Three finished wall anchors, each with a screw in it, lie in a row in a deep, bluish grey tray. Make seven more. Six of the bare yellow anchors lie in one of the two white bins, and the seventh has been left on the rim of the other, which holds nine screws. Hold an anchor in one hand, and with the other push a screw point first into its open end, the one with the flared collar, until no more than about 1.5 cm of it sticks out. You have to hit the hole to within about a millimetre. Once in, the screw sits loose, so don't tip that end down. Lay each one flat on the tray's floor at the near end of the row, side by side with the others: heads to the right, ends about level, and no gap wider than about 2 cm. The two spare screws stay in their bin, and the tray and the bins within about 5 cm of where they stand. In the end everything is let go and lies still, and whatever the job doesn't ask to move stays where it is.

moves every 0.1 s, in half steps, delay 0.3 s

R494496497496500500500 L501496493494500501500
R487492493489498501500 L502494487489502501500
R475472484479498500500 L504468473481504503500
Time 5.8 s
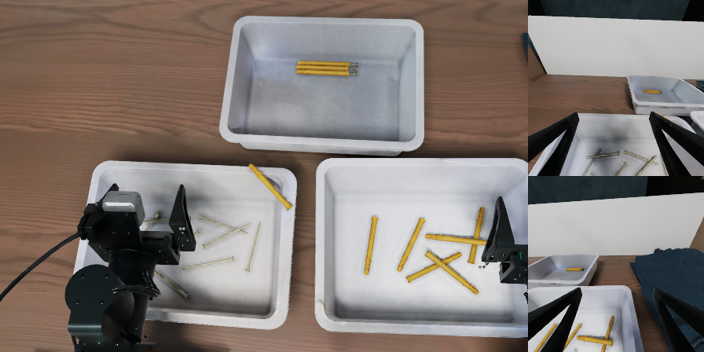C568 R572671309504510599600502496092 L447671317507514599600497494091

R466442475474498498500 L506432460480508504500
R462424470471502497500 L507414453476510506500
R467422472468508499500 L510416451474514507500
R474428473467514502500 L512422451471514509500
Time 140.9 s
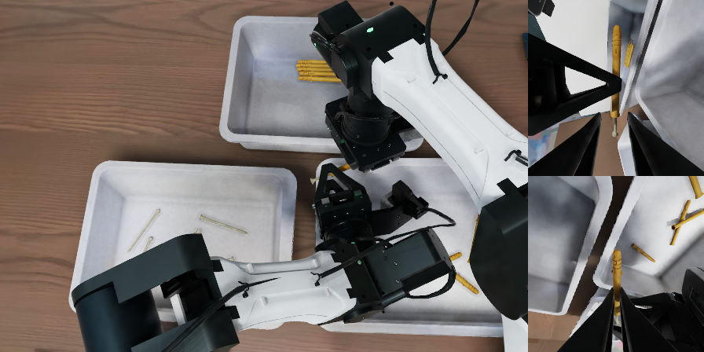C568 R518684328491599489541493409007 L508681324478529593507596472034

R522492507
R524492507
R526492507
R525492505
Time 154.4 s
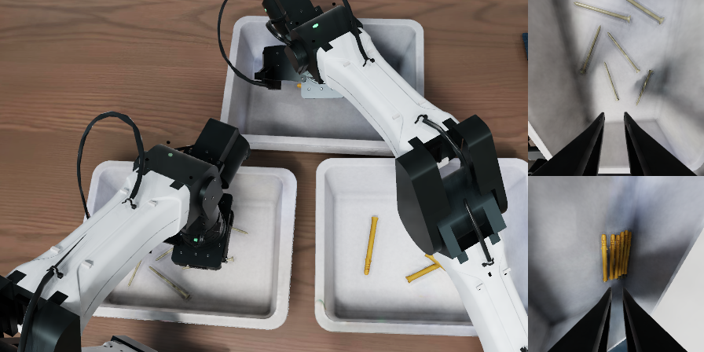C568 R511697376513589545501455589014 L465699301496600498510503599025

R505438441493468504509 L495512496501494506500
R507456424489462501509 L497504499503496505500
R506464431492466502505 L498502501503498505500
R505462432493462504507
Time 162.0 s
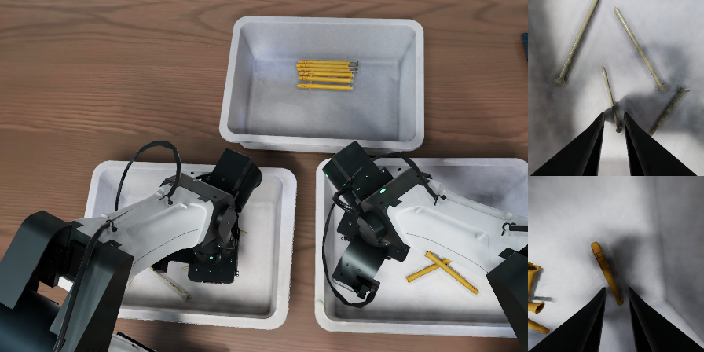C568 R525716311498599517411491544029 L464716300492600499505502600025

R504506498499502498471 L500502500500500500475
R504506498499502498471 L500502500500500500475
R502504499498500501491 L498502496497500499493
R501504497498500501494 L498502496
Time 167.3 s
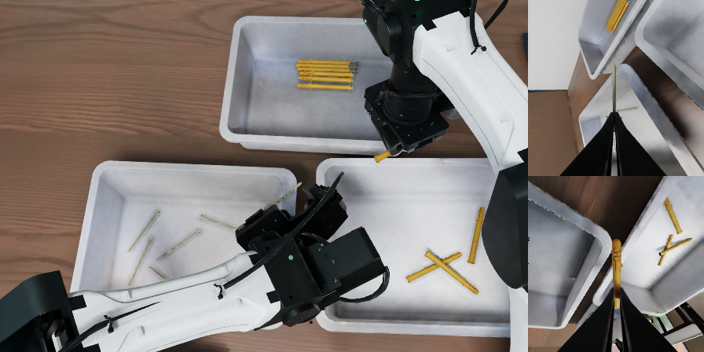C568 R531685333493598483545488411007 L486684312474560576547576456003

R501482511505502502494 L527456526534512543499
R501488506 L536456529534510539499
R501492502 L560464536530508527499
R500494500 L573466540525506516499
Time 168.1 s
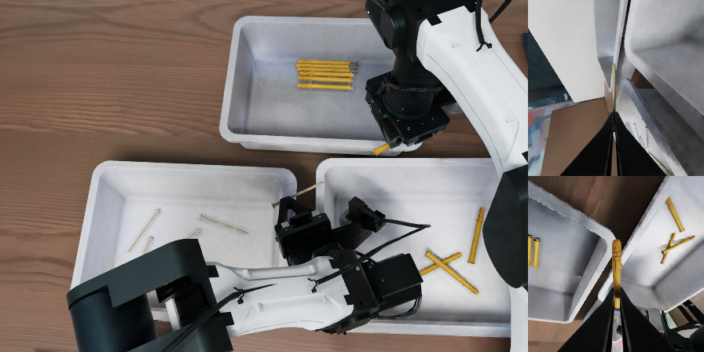C568 R531683335491599486544491410007 L495685317465534587508594467003

L545464526512500498499
L540466524512500498499
L535466522512500496499
L529466521510500497499
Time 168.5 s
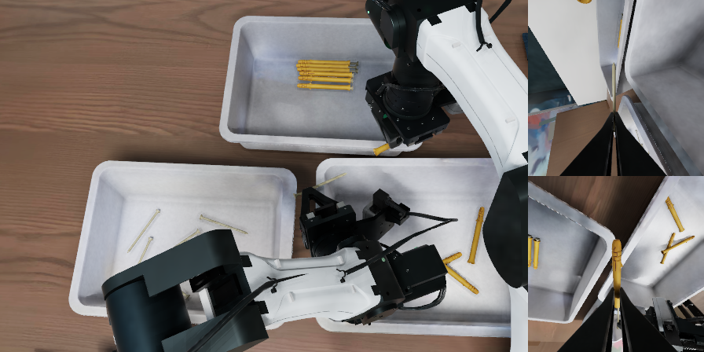C568 R531683335491599486544491410007 L502685320466532588507595468003

L529466521510500497499
L529468521510500497499
L528470519511500499499
L523468517511500499499
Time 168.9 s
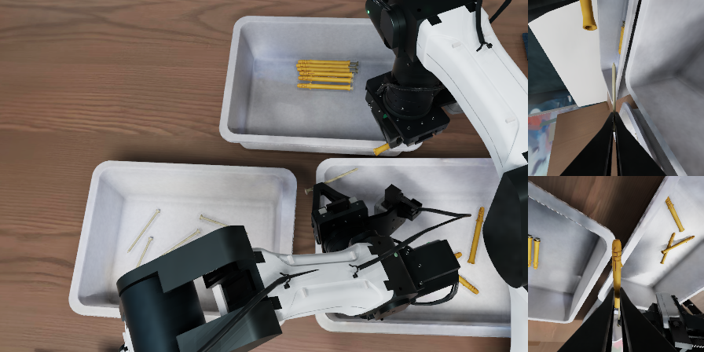C568 R531683335491599486544491410007 L505685321467532589508595469003

L517468516510500497499
L515466515510500497499
L515466515510500497499
L515466515510498497499
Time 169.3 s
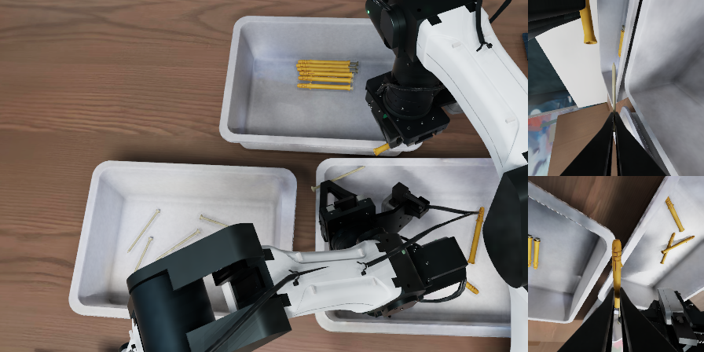C568 R531683335491599486544491410007 L507685322467532589507595468003

L515466515512498496499
L511472512510498497499
L502484508506498499499
L498492505
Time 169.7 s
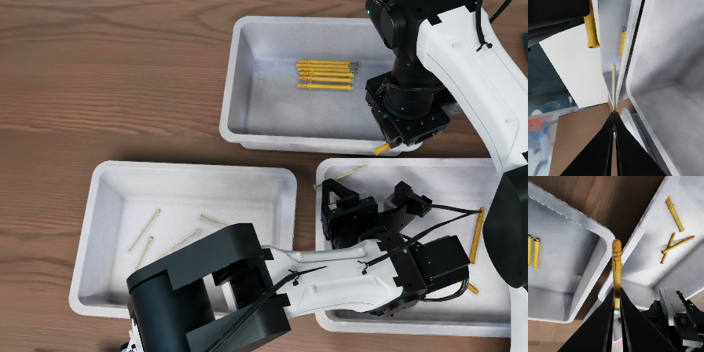C568 R531683335491599486544491410007 L509683323467531589508595470003

L497496504
hold
hold
hold
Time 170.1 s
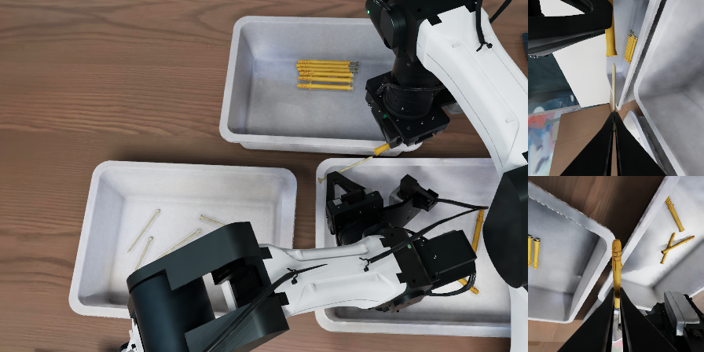C568 R531683335491599486544491410007 L509681324467528590508596473003

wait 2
R500502500500494500506
R499502498502488499500
R497502499502482499500
R496502497502478499500
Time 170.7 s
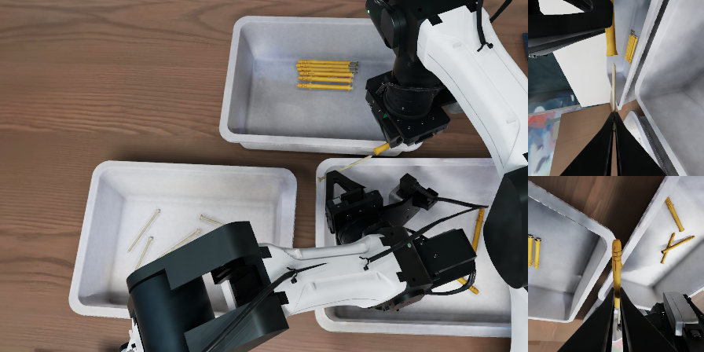C568 R531683335491599486544491410007 L509681324467528590508596473003

R495502498502480499500
R494502497502484499500
R488504495502488499500
R487504493501490497500
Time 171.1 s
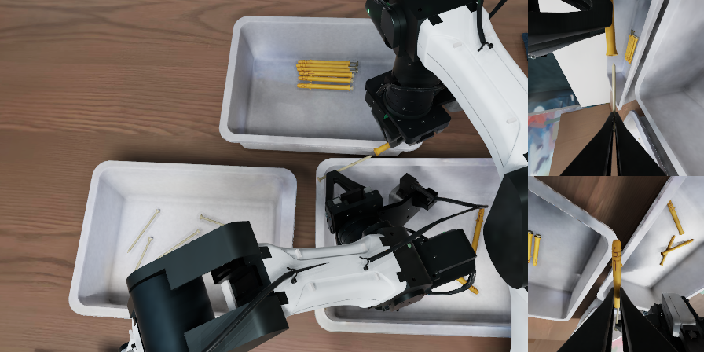C568 R531683335491599486549492413007 L509681324467528590508596473003

R490504494501492497500
R494504497501492497500
R496504497501494497500
R496504497501494497500
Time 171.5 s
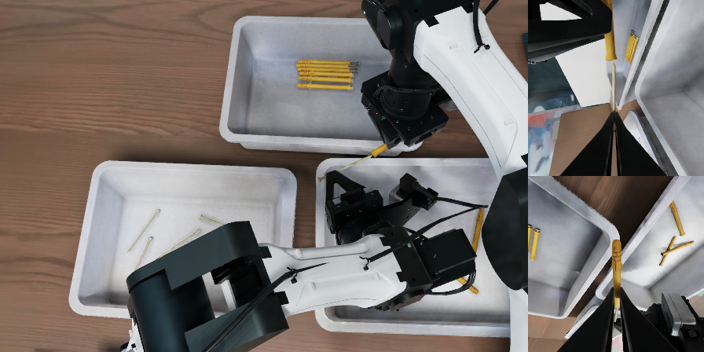C568 R530682334491599486551493415007 L509681324467528590508596473003

R496504497501494497500
R496504497501494497500
R496504497
R497504499
R497504499
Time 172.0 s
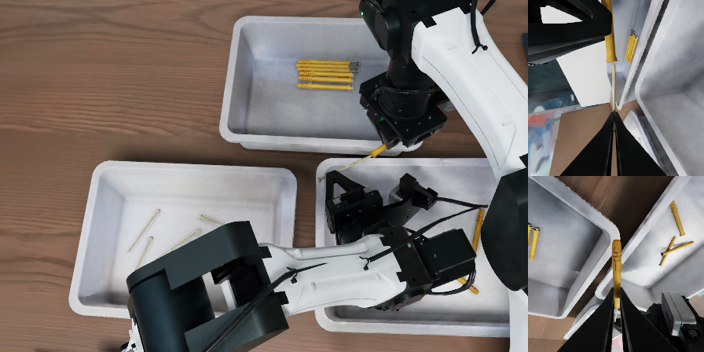C568 R530682334492599487552492415007 L509681324467528590508596473003

R499504498
R499504498
R498504496
R498504496
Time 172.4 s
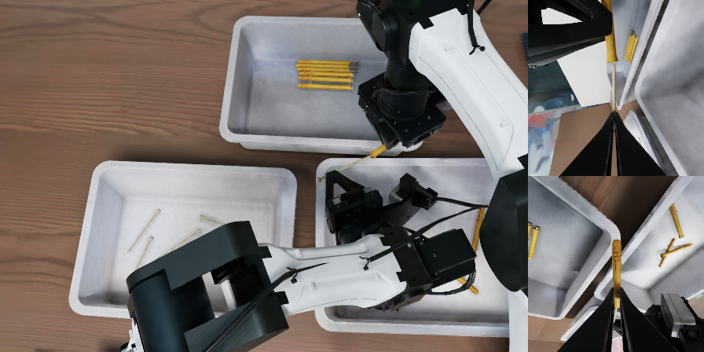C568 R530682334493599487553492416007 L509681324467528590508596473003

R500504496
R500504496
R501502497
hold
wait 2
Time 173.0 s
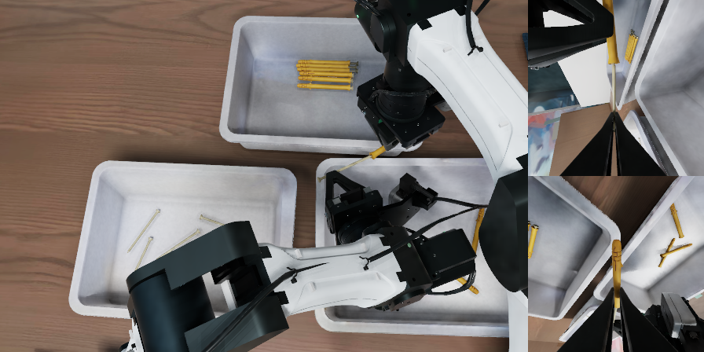C568 R529683334494599487554492416007 L509681324467528590508596473003

R497500499500498500500
R495500498500496500500
R494502497499504503500
R492502493497514506500
R493502490493522508500
R493500490492528511500
R485500488495522507500
R476498485496516505500
R464498478496510502500
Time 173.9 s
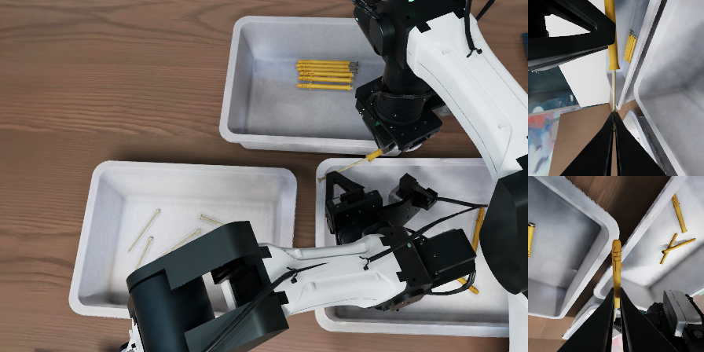C568 R528683333490598485549492413007 L509682324467529590509596472003

R449496473498506501500
R444496471
R447498474498506501500
R468498483498508501500
